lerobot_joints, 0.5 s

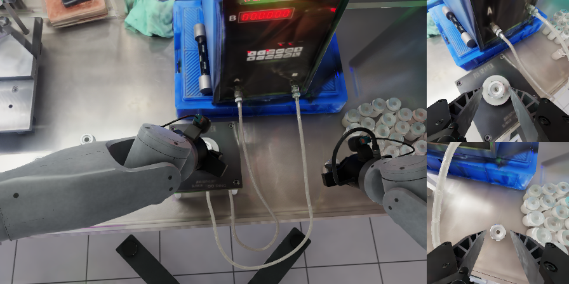R joints 4 -7 -19 -119 111 43 -31, 420 -273 66, 46 12 -88, 25 -97 0, 43. L joints 156 53 -152 -112 -140 31 40, 440 19 127, 40 -26 -88, -54 -84 0, 46. Camera 173 7 879, 35 -1 -94, -4 -100 0
{"right_j1.pos": 4.4, "right_j2.pos": -7.4, "right_j3.pos": -19.4, "right_j4.pos": -119.1, "right_j5.pos": 111.1, "right_j6.pos": 42.6, "right_j7.pos": -31.0, "right_grip.pos": 52, "left_j1.pos": 156.0, "left_j2.pos": 53.3, "left_j3.pos": -151.7, "left_j4.pos": -112.5, "left_j5.pos": -140.3, "left_j6.pos": 31.0, "left_j7.pos": 40.5, "left_grip.pos": 56}

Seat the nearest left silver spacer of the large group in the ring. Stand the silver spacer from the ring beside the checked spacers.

{"right_j1.pos": 3.2, "right_j2.pos": -8.0, "right_j3.pos": -20.3, "right_j4.pos": -118.4, "right_j5.pos": 109.7, "right_j6.pos": 40.8, "right_j7.pos": -30.2, "right_grip.pos": 51, "left_j1.pos": 155.9, "left_j2.pos": 53.3, "left_j3.pos": -151.6, "left_j4.pos": -112.5, "left_j5.pos": -140.3, "left_j6.pos": 31.0, "left_j7.pos": 40.4, "left_grip.pos": 56}
